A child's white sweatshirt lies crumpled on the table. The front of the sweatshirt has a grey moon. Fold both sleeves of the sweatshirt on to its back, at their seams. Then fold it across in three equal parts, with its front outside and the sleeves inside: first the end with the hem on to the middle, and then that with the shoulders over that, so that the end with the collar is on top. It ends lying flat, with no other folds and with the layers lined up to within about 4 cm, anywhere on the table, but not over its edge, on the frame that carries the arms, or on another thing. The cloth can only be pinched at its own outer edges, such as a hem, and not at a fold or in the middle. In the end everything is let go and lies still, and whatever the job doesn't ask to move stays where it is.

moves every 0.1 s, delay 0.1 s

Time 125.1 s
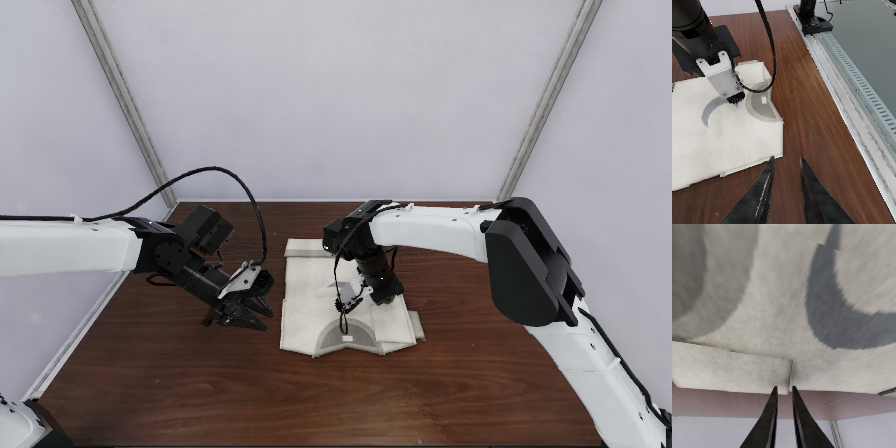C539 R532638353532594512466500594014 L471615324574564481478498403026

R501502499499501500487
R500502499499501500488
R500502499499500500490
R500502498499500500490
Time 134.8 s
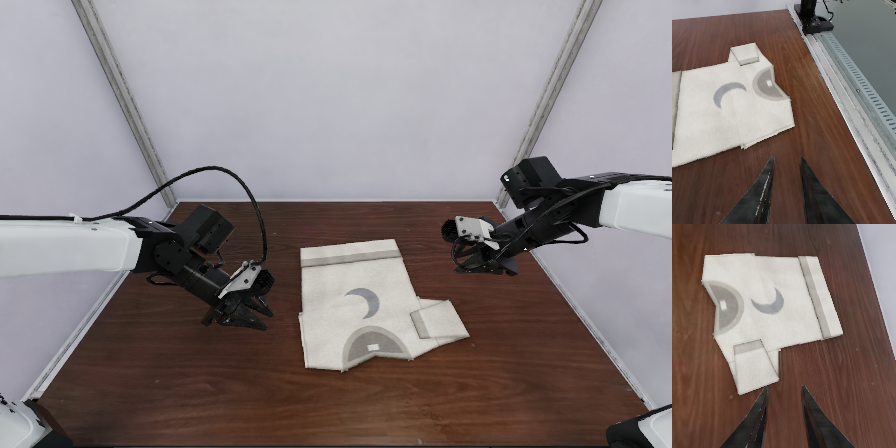C539 R561605352447581524510477597032 L471615325574565482478498403026

R501503499
R500503499
R500503499
R500503499
R500503499
R500502499
hold
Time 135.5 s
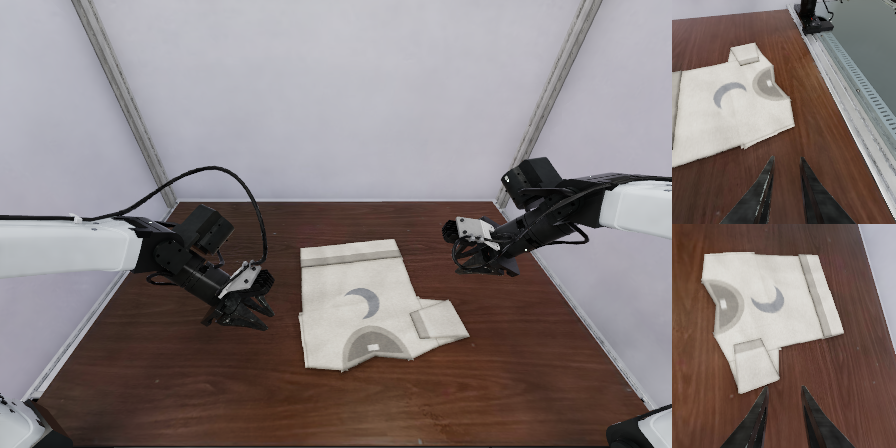C539 R562606351447582524510478597032 L471615325574565482478498403026

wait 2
R495504496495506499500
R491507493490513498500
R488510489486521497500
R486512486484526496500
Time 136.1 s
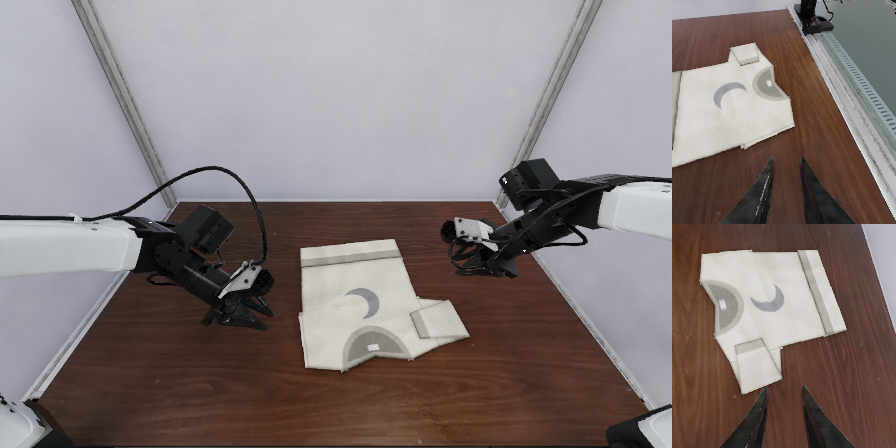C539 R561607351450583524515481597032 L471615325574565482478498403026

R487514486484531496500
R489513487484534495500
R490513488486536495500
R490512490488537495500
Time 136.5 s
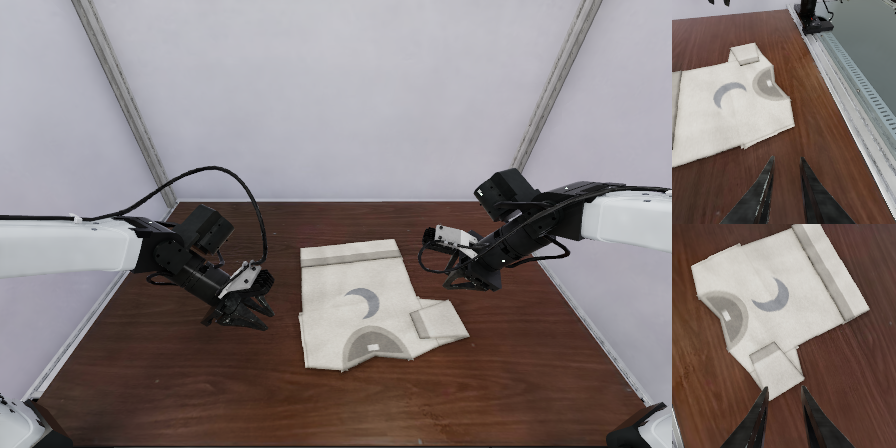C539 R556611345459589521536494593032 L471615325574565482478498403026

R491515490490539495500
R491517491492540496500
R492518492494541496500
R491516495497541497500
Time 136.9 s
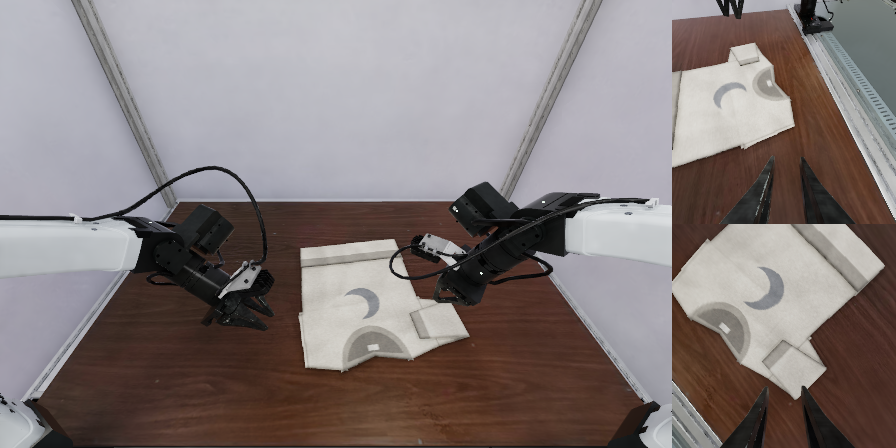C539 R552616340472593522562501578032 L471615325574565482478498403026

R491515498500541499500
R491515500503540500500
R493515501505539501500
R493515503506538501500
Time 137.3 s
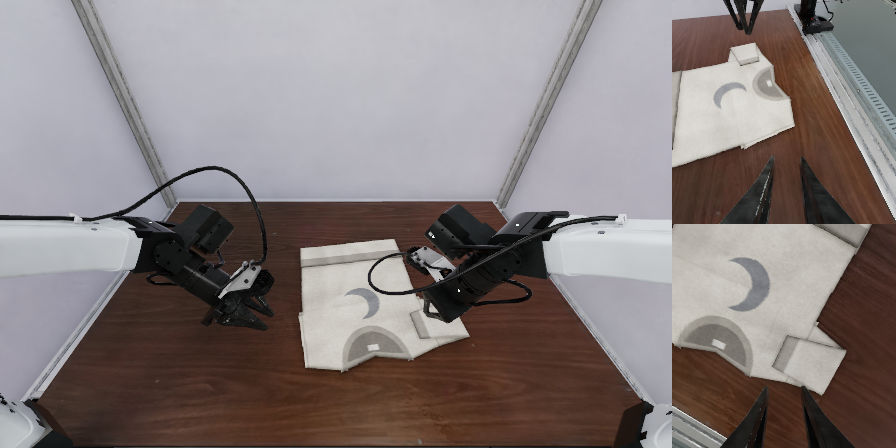C539 R549623336483595525584501554032 L471615325574565482478498403026

R494514505508537502500
R494514506509536503500
R496508507509527503500
R498501509508519503500
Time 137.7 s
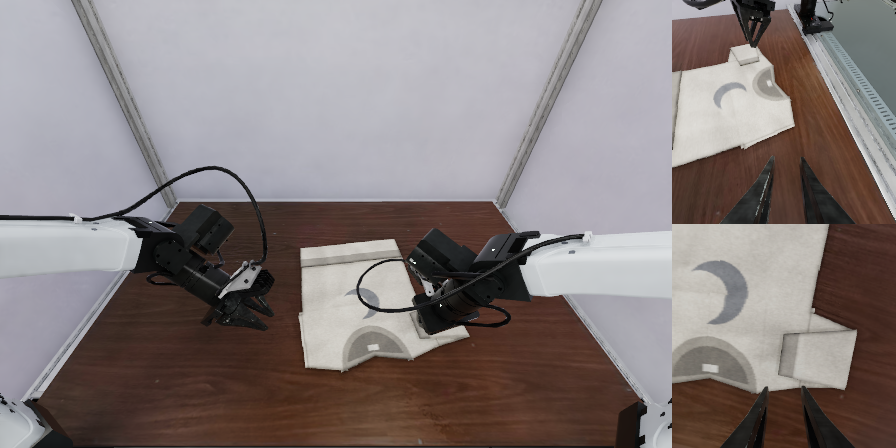C539 R547629334492595531596499528032 L471615325574565482478498403026

R499495510507512502500
R499494509506507501500
R499494507506505501500
R499495507505504500500
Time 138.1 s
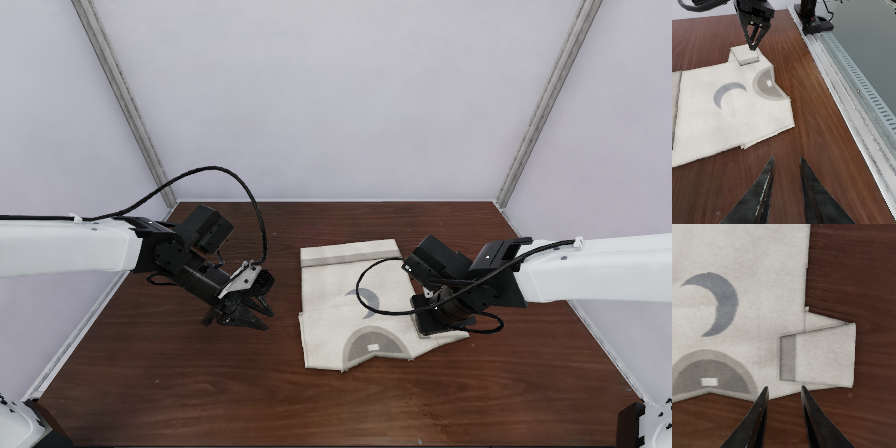C539 R547630335494594534598500517032 L471615325574565482478498403026

R499495505504503500500
R499496503503501500500
R499497502
R499497501
